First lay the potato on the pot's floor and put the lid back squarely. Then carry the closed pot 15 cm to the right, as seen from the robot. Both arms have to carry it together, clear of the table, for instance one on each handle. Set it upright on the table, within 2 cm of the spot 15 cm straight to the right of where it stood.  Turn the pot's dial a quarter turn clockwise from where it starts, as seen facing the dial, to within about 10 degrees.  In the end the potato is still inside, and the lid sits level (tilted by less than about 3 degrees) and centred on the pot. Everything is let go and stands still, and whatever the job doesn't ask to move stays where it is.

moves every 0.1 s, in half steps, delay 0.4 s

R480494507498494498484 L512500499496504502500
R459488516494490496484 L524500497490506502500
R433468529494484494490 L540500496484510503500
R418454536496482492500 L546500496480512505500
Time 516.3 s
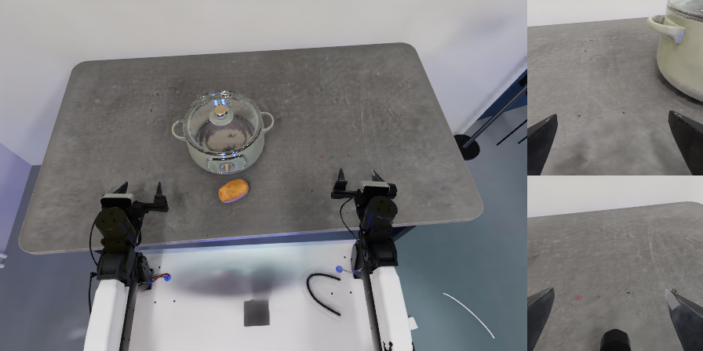C563 R563691353497523597599514499089 L414695347499530596600505500088

R408450542496480492500 L556502494476514507500
R404452544496480492500 L564500495472514507500
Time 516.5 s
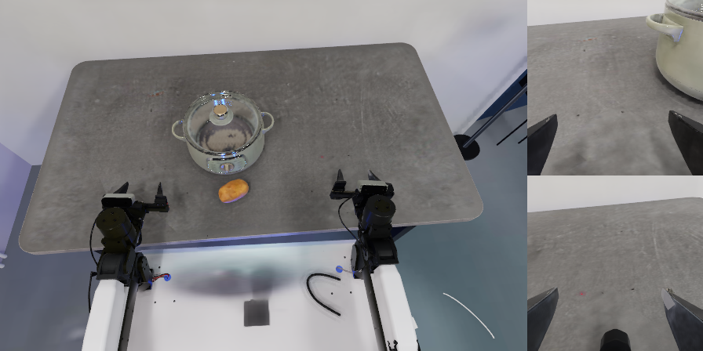C563 R560692354494527596599513502078 L415695346500531595600506498088

R400454544494478494500 L568500493472516507500
R400456542492476494500 L566500493472514507500
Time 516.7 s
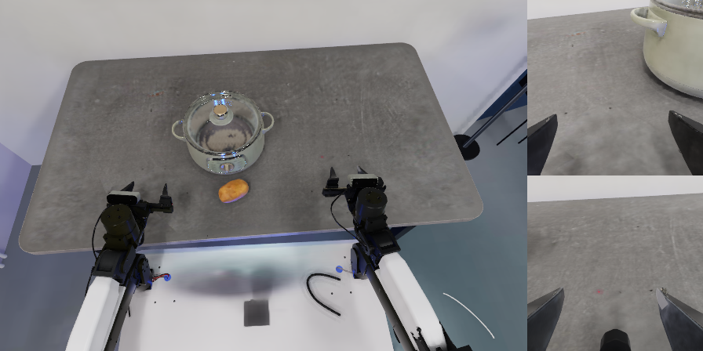C563 R553691357488531594599510509073 L419695346504536593600507493088

R398460542490476492500 L568502493470516507500
R396464539490474490500 L570502493470516507500
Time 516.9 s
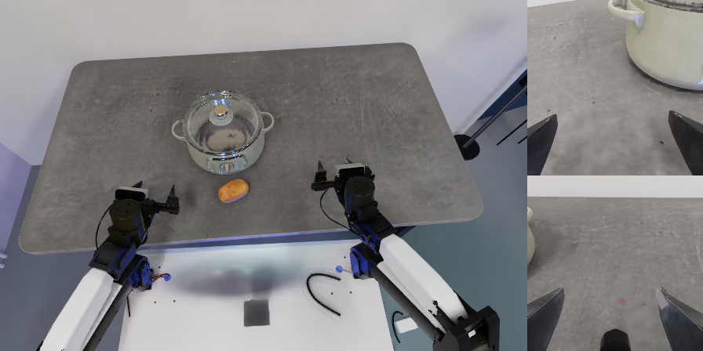C563 R541686361480535591598507519073 L427695345509547588598509485088

R394468537488472489500 L572502491470518507500
R394470535486472489500 L572504491470518507500
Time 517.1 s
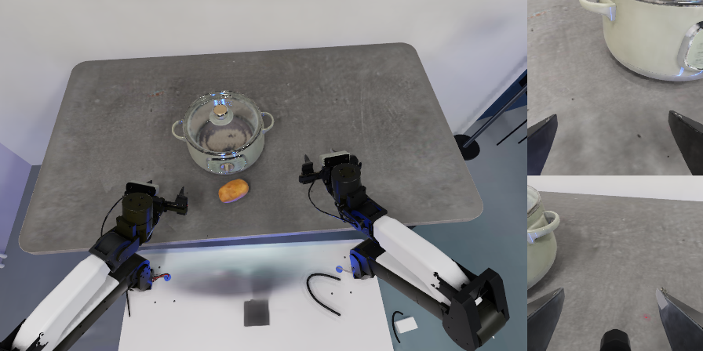C563 R534683365476538589597506524073 L432695345512553584597510480088

R394472533487470487500 L573504489468518507500
R394474533487470487500 L573504489468518507500
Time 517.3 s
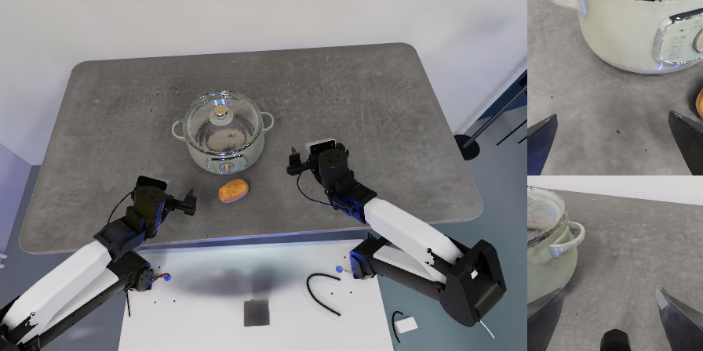C563 R522678370468542585594504533073 L441695344517563576595509471088

R394474533487470487500 L571504487470518507500
R394474533487470487500 L569506487470518507500
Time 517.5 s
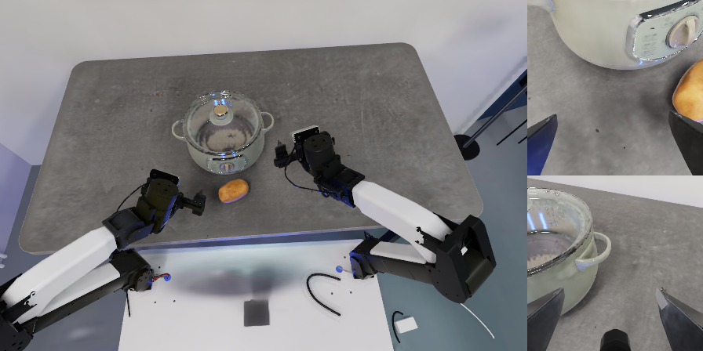C563 R514676373464545582592503539073 L446695344519568571594509467088

R401476530487472487500 L561506489472516505500
R405482528487474487500 L551504488476514505500
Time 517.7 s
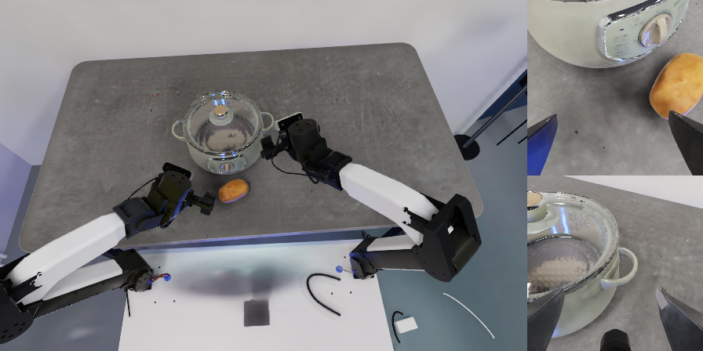C563 R504673377458550576588503547073 L453695343521575563591508460088

R427490519488478489500 L536504490482512505500
R447496512492482490500 L526504491486510503500
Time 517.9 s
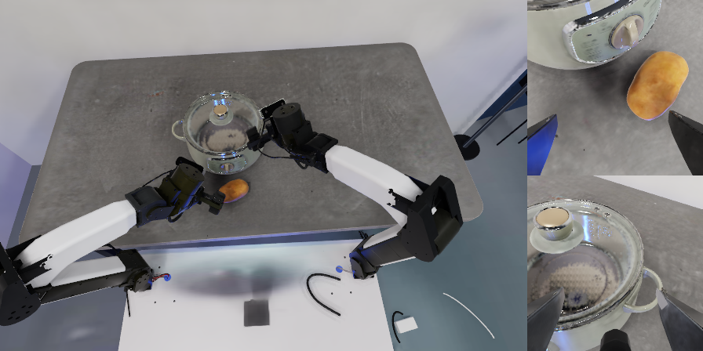C563 R494669381453554570584502554073 L459695342523581554589506454088

R474502503496490494500 L514504495492506502500
R488506497498494496500 L506502494
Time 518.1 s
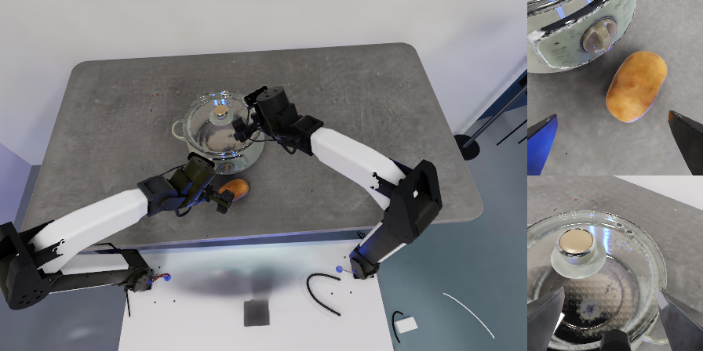C563 R485666385449558564579502561073 L465695342524585546587503450088

R494506498 L502502496
R494504498 L502502496
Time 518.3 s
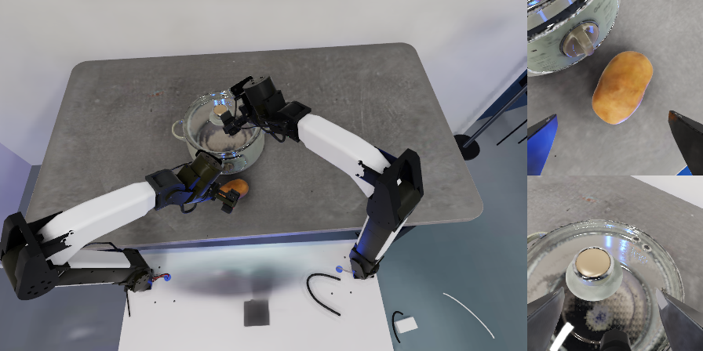C563 R478665387447561559576502566073 L468695341525588541585501447088

R494504500 L504502498
R494504500 L504502498
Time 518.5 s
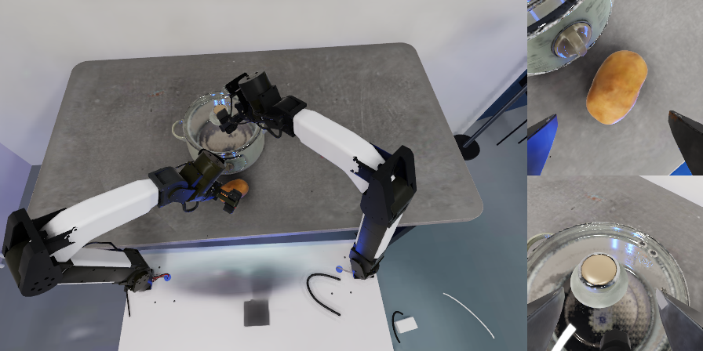C563 R477664387447562557574502567073 L469695341525589539585500447088

R496504500
hold
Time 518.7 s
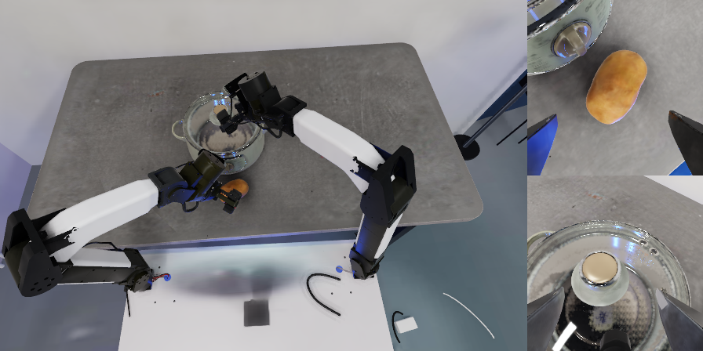C563 R477664387447563557574502567073 L469695341525589539584500446088

hold
hold
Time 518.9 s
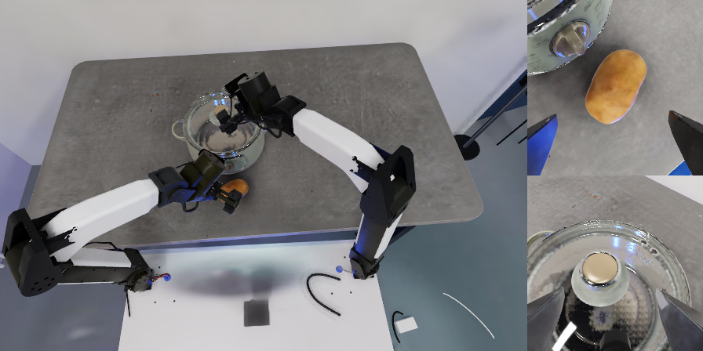C563 R477665387447563557574501568073 L469695341525589539584500446088

R490508502500500500492 L502510504506512500488
R482516505500498500492 L504520508514524501488
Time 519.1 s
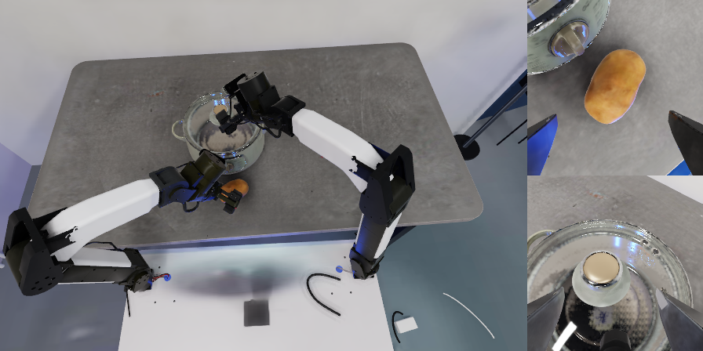C563 R476665387447563556573501568073 L469695341525589538584500446088

R475522511500498500495 L507536514522540501493
R475522515 L511542521530550501500
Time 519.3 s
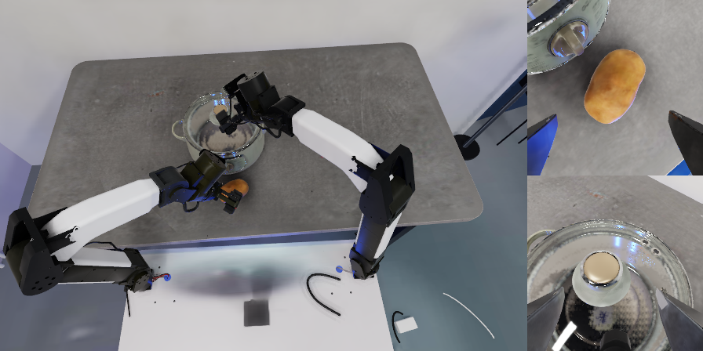C563 R476665387447563556573501568073 L469695341525589538584500446088

R475520517 L517542523526546499500
R477520519 L521536525522536499500
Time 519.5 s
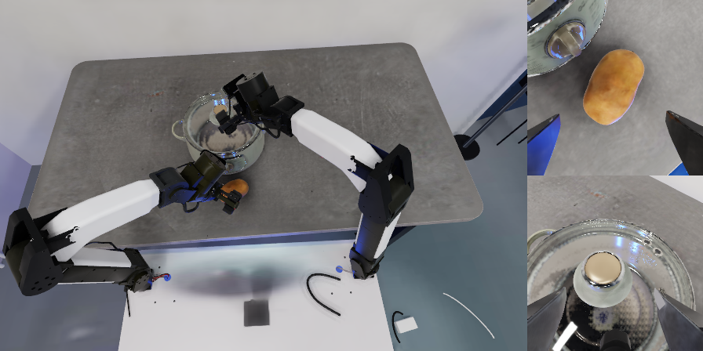C563 R475666387447563556573501569068 L469696341526588539582501442081

R479520523 L525536527514522497500
R479520523 L525538525508510498500
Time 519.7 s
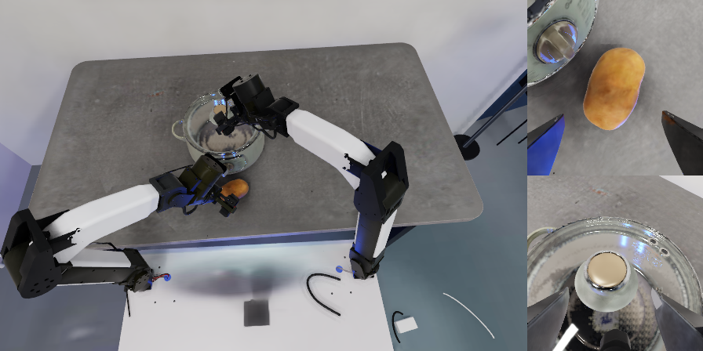C563 R473669388446564555572501569065 L469701342530586541574505433077

R483516521 L523534525
R487512517 L521532523
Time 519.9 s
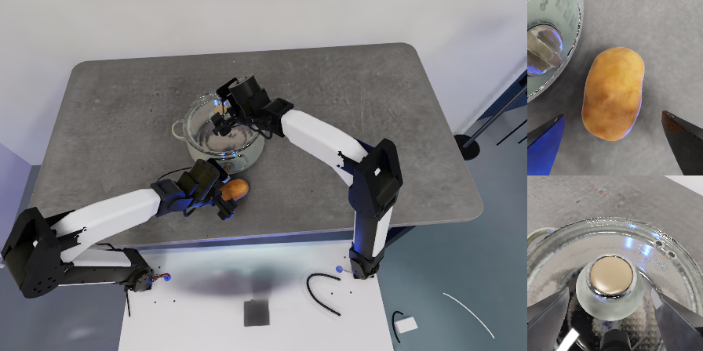C563 R471671389446564555572501569065 L471705343536584542564511424077

R493504512 L513518515
R498500506 L506504508
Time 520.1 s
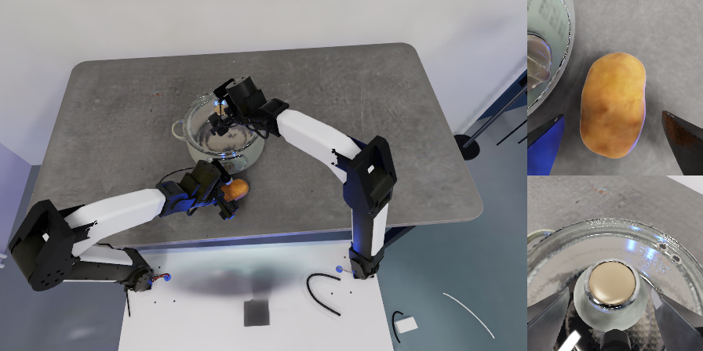C563 R469673391446564555572501569065 L473709346538582542560513421077

R500498504 L502496504
R500498504
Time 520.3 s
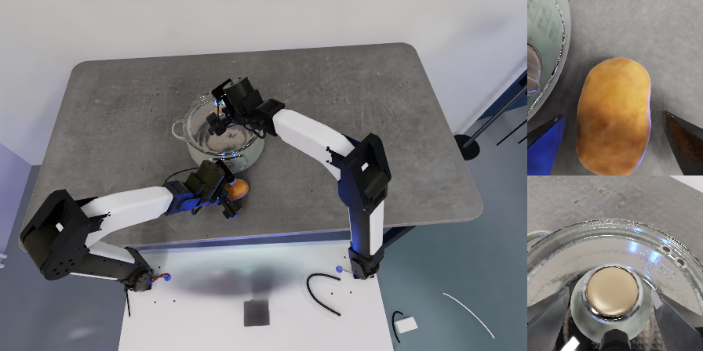C563 R467675393446564555572501569065 L474712348538582542559513421077

hold
hold
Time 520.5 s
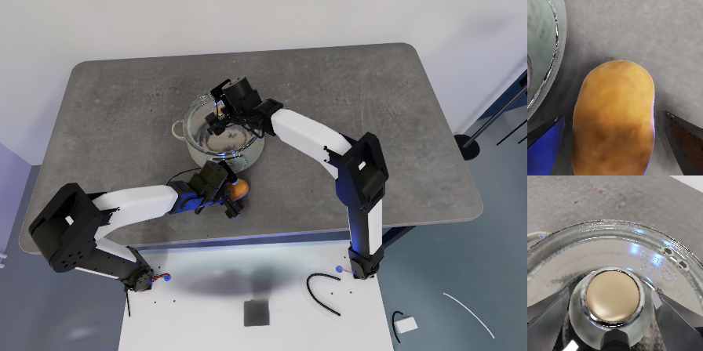C563 R466676393446564555572501569065 L475714348538582542559513421077

hold
hold
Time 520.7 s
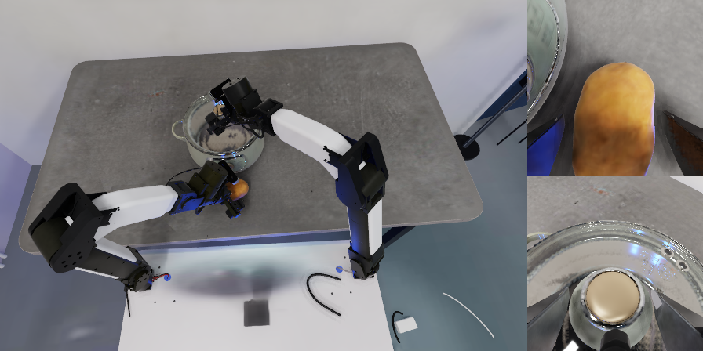C563 R466676393446564555572501569065 L476714349539582543559514421077

hold
R502500502500500500487 L500502500500500500489
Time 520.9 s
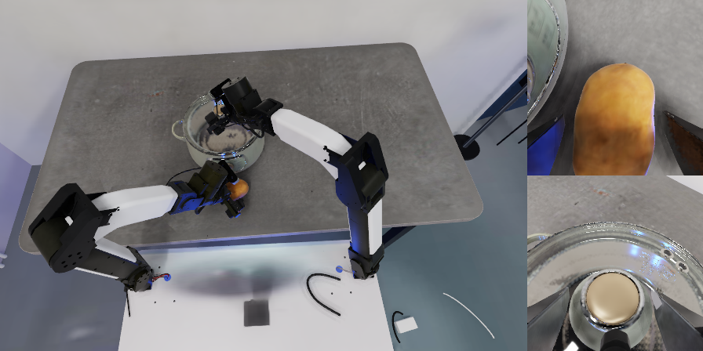C563 R466675393446564555572501569065 L476714349539581543559514421077

R504500502500500500487 L500502500500500500489
R502500502500500500460 L500500500500500500460
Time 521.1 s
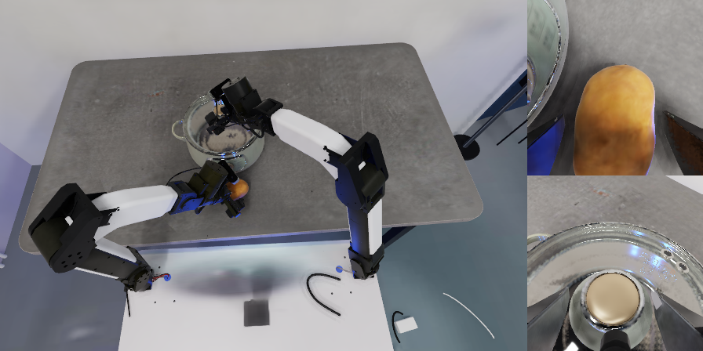C563 R466675393446563555572501569065 L476714349539581543559514421077

R500500500500500500460 L500500500500500500460
R502500500500500500460 L500500500500500500460
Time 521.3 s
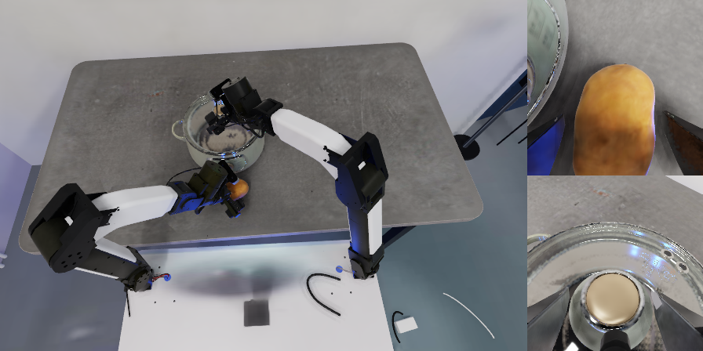C563 R466675394446563555572501569063 L476714349539581543559514421075

R502500500500500500460 L500500500500500500460
R502500500500500500460 L500500500500500500460
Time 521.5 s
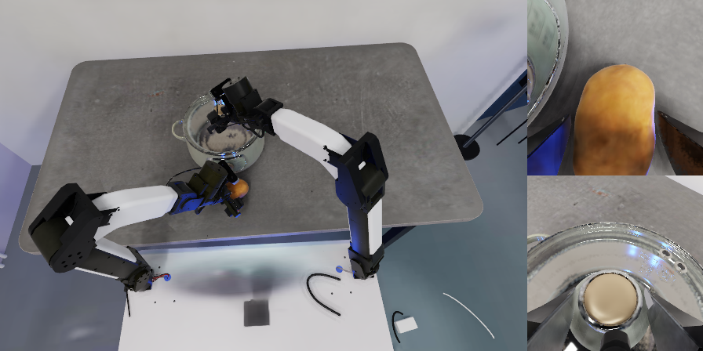C563 R466675394446563555572501569050 L476714349539581543559514421062

L500500500500500500460
R500488500 L500480494
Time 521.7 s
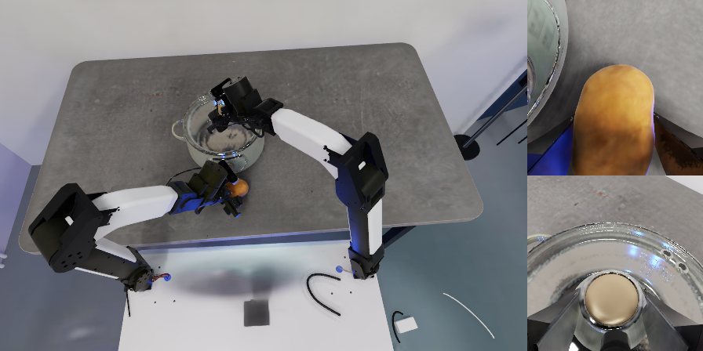C563 R466675394446563555572502569045 L476714349539581543559514421055

R500476500 L501458488
R502454500 L503424480
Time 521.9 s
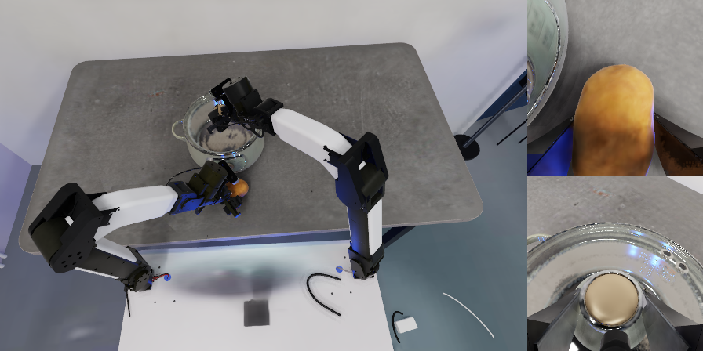C563 R466675394446563555572502569045 L476714349539581543559514421055

R500432502 L503402476498496500490
R527422527508508506490 L501392480494488500490
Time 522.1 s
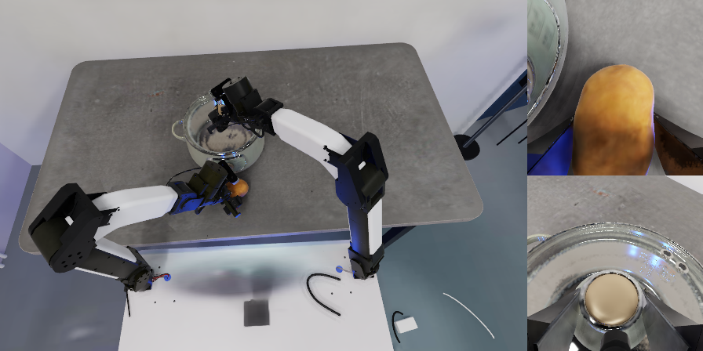C563 R466675394446564555572502569045 L476714349539581543559514421055

R554420550510516508490 L495392488490482502490
R583440566510522508490 L490394500486476503490
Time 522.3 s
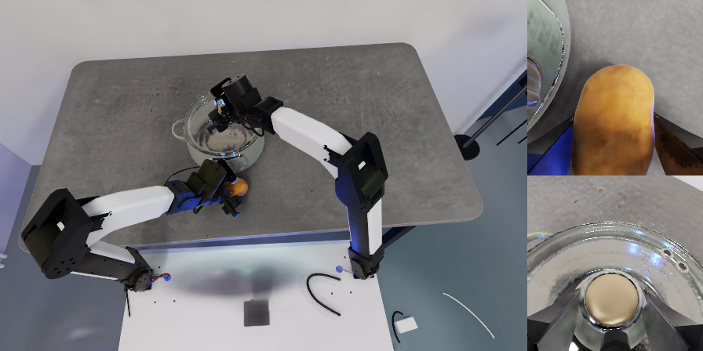C563 R467675393447566554572501569045 L476709348539581544559514420055

R593450570512524509490 L488394507486474503490
R591454568514524509490 L482418541486470501490
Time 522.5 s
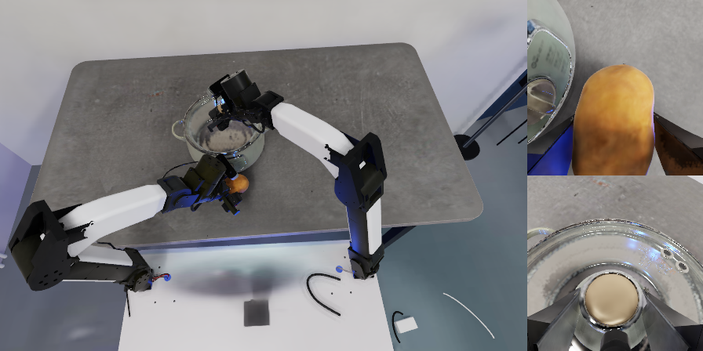C563 R468672393449568552572502569045 L477695346540580544560514421055

R587458570514524509490 L475440571484468501490
R587456570514524509490 L470474597486470501490
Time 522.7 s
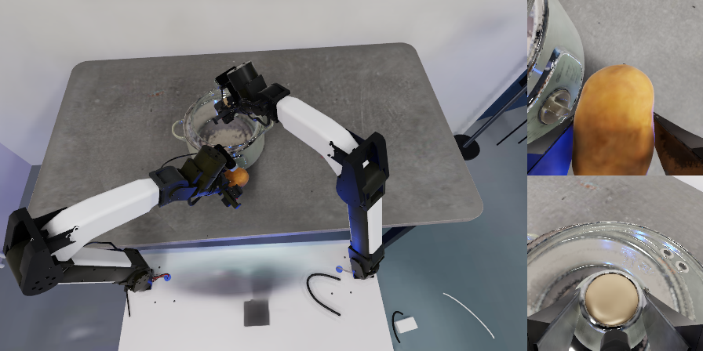C563 R477670399453569556577501563045 L477684346537581544565511425055

R589454572514524509490 L474494601488476501490
R585456570514522509490 L475504605488478499490
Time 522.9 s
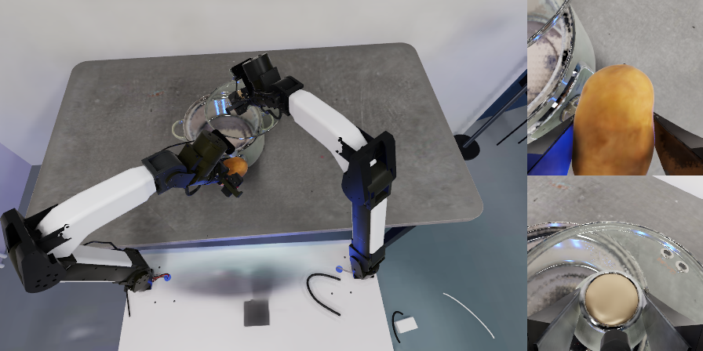C563 R487670405458569559582501557045 L477674349534583545571509430055

R579456568514520509490 L479504609490480500490
R556462553514514509490 L479504603490482500490
